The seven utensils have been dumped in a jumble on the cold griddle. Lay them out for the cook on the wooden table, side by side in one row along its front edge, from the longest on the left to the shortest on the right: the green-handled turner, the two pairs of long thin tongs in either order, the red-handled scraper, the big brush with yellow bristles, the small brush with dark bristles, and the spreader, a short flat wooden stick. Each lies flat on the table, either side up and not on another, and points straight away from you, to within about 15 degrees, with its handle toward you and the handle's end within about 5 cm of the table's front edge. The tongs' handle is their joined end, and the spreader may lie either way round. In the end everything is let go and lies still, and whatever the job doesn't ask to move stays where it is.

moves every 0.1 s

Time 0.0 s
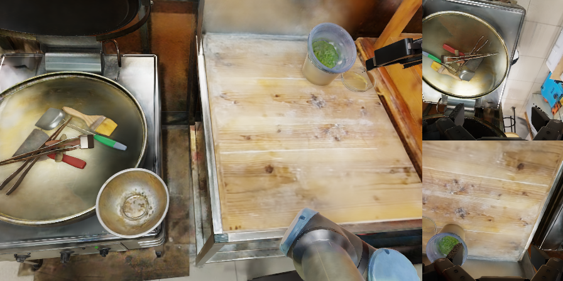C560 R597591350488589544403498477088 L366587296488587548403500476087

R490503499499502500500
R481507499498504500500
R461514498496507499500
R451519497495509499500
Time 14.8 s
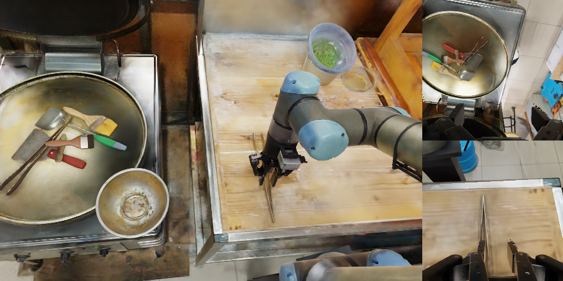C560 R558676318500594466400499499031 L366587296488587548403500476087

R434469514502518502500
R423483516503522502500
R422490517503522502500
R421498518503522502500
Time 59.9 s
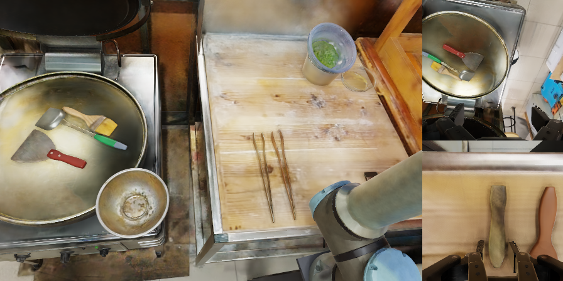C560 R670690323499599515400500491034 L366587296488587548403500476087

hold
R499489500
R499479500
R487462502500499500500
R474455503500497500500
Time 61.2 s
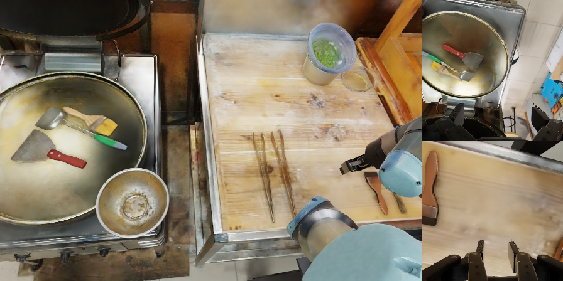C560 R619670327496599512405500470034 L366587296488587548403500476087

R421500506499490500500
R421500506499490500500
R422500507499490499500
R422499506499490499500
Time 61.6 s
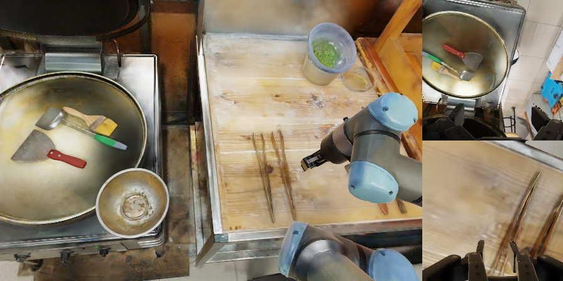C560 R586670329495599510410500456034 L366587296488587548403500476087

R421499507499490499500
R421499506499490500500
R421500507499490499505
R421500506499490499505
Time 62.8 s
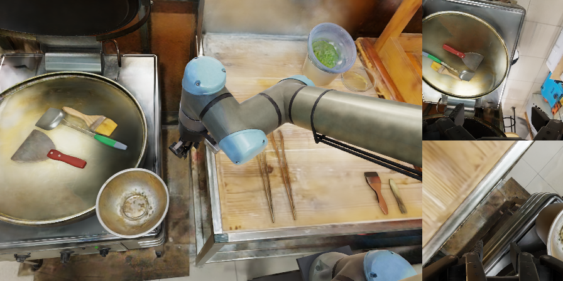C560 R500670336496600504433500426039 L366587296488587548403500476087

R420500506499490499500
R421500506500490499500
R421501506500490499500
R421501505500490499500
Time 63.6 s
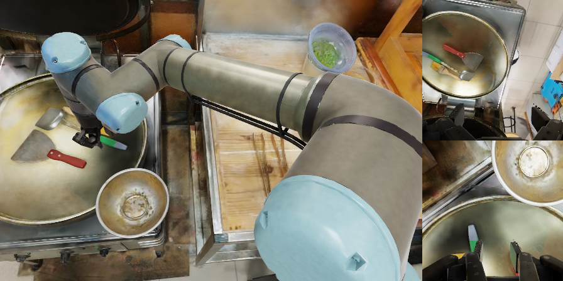C560 R443670340498600501453500412039 L366587296488587548403500476087

R421506505499490499505
R421511505500490499500
R428527505500490499505
R433539505500491499500
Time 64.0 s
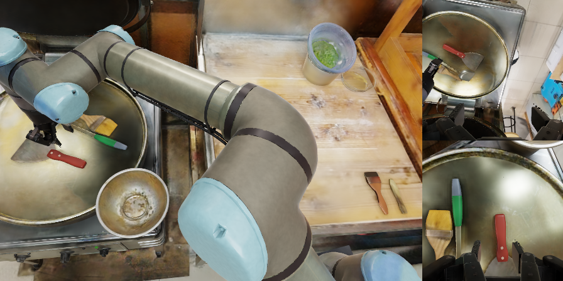C560 R415675342499600500464500407044 L366587296488587548403500476087

R453552502499494499500
R469555501500496499500
R488547499
R493535500
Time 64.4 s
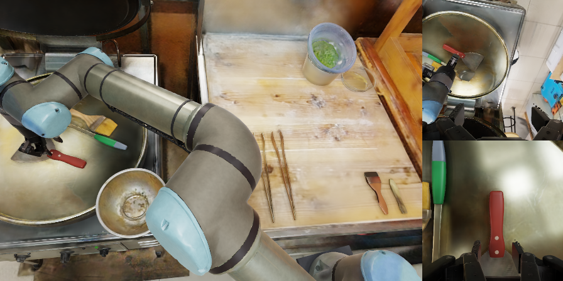C560 R404692343500600500469500405044 L366587296488587548403500476087

R499518500
R500510499
R500502499
hold
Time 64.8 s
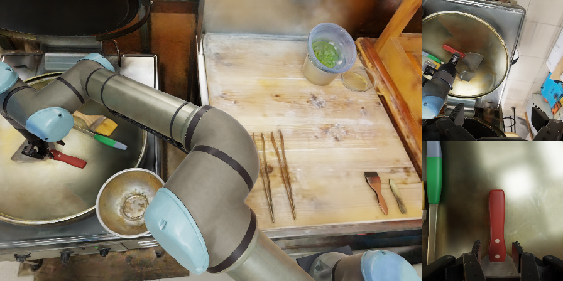C560 R404696343500600500469500405044 L366587296488587548403500476087

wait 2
R499509499
R499517498500498500500
R499522498
R500522499
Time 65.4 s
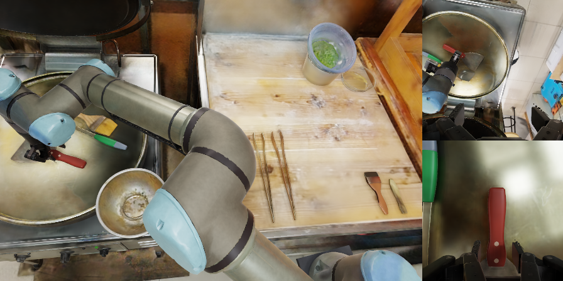C560 R404701342500600500470500404044 L366587296488587548403500476087

R500518499
R501516499
R501512499
R500511500
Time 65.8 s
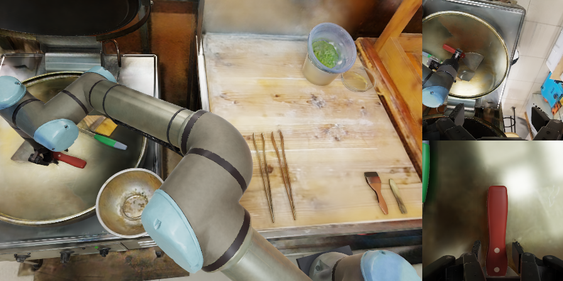C560 R404706342500600500470500404044 L366587296488587548403500476087

R500506500
R500503500
R500500500500500500460
R500500500500500500460
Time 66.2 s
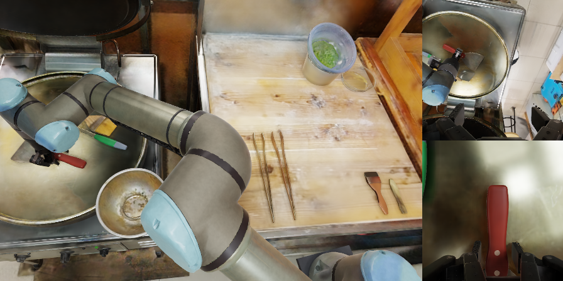C560 R404707342500600500470500404036 L366587296488587548403500476087

R500499500500500500460
R500500500500500500471
R500500500500500500471
R500500500500500500471
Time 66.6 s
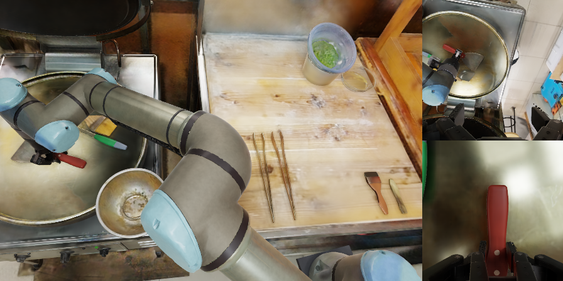C560 R404707342500600500470500404029 L366587296488587548403500476087

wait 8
R500491500
R500482500
R502464500
R503451500
R514439499500502501490
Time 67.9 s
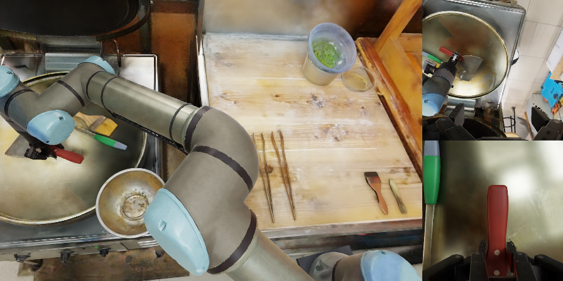C560 R405695342500600500470500404029 L366587296488587548403500476087

R524434498500504500490
R542439496500508500490
R553448494500510500490
R567466493500512500490
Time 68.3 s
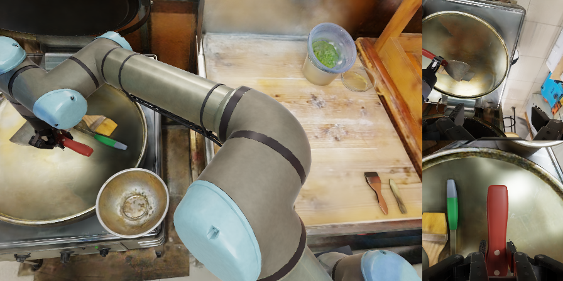C560 R421675340501600500462500408029 L366587296488587548403500476087

R571475493500512501490
R575489492500513501490
R575494492500513501490
R575498491500513500490
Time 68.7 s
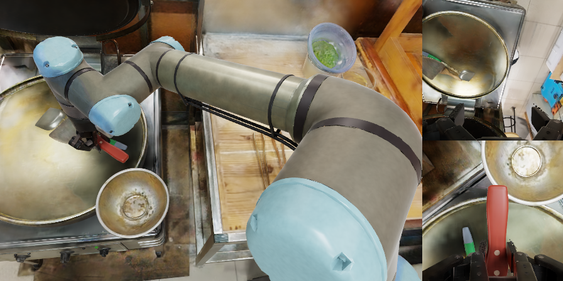C560 R448671337500600500448500415029 L366587296488587548403500476087

R575497491500513500490
R576498491500513500490
R576498492501513500490
R576499492501513500490
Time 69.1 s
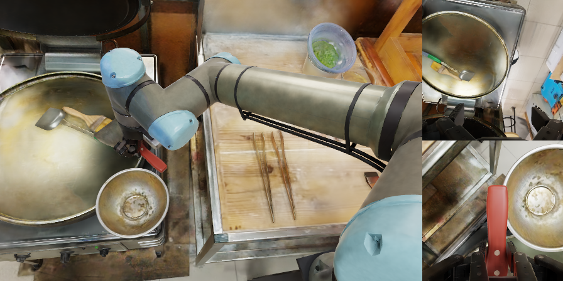C560 R475671333500600500435500424029 L366587296488587548403500476087

R576498492500513500490
R576499491500513500490
R575498491500513501490
R576499491500513501490
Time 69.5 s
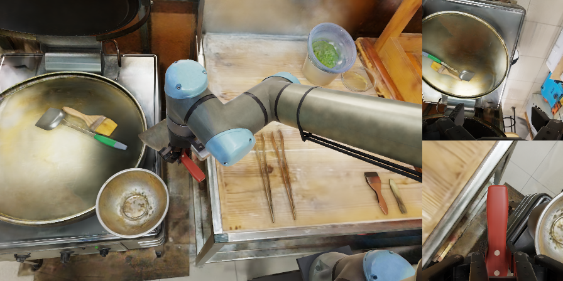C560 R503671330500600500423500436029 L366587296488587548403500476087

R576499492500513500490
R575499491500513500490
R575499491501513500490
R576499491500513500490
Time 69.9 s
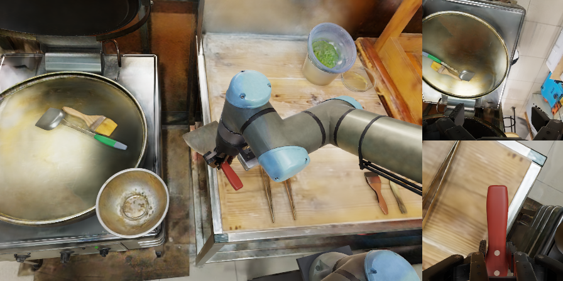C560 R531670326500600500414500449029 L366587296488587548403500476087

R576500491500513500490
R576500491500513500490
R576500491501513500490
R576499491500513500490
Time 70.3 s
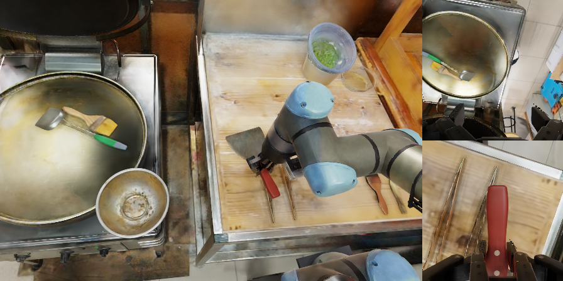C560 R558670323500600500407500464029 L366587296488587548403500476087

R576500491500513500490
R576502491500513500490
R575504490500513500490
R573510490500512500490
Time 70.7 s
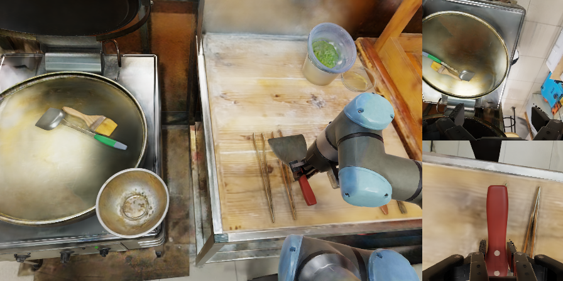C560 R586671320500600500402500480029 L366587296488587548403500476087

R571516491500512500490
R555527493500509500490
R542533495500507500490
R520532497500503501490
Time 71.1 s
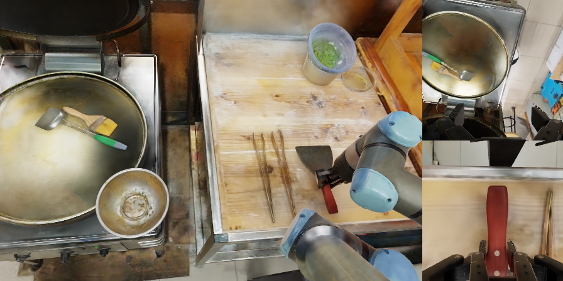C560 R605681317500600500400500491029 L366587296488587548403500476087

R510526498
R500513500
R500506500
hold
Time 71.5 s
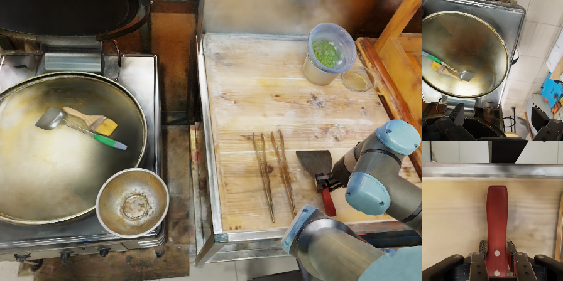C560 R606686317500600500400500491029 L366587296488587548403500476087

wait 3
R500506500
R500512500500501499490
R500514499
R500512499
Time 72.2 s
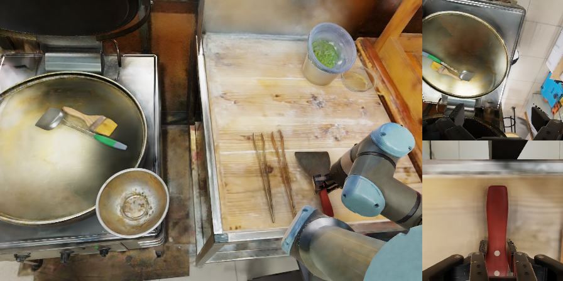C560 R606689317500600500400500492029 L366587296488587548403500476087

R500506499
R500504499
hold
hold
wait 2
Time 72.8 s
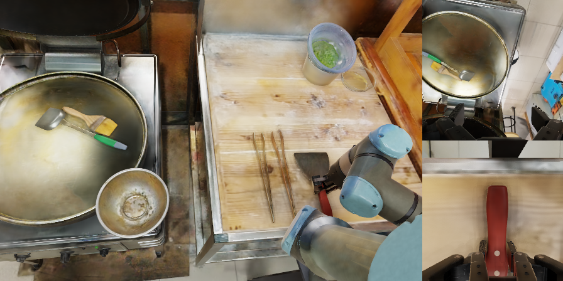C560 R606690317500600500400500492029 L366587296488587548403500476087

R500500499500500500515
R500500499500500500515
R500499500500500500515
R500500500500500500509
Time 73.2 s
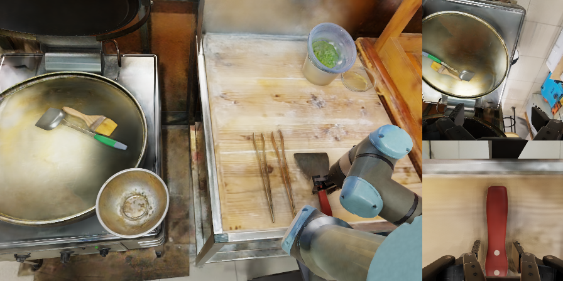C560 R606690317500600500400500492044 L366587296488587548403500476087

hold
hold
hold
hold
R499490500
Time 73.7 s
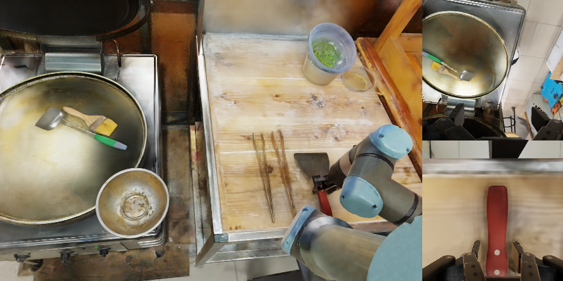C560 R606690317500600500400500492044 L366587296488587548403500476087

R498479500
R487462505500504500500
R476454509500507500500
R454457516499514500500
